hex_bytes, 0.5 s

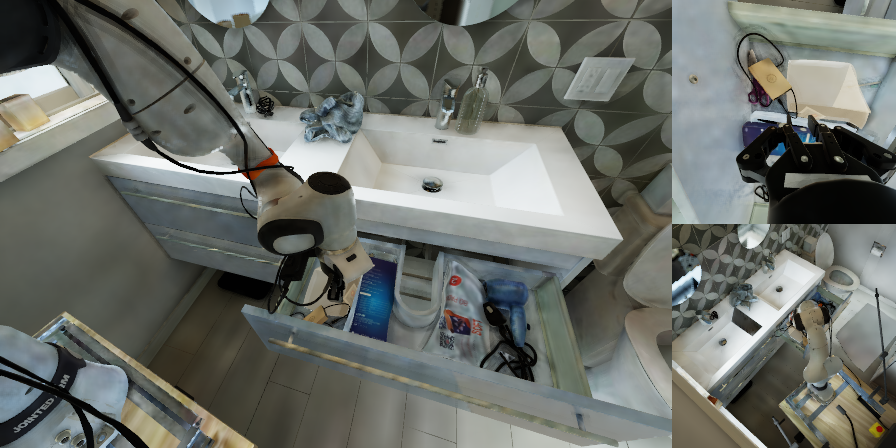R -23 611 358, 0 100 -2, 18 2 98, 35. Camera 451, -4 71 70, 100 5 0

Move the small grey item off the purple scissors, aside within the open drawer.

8027FF8238008008009B5
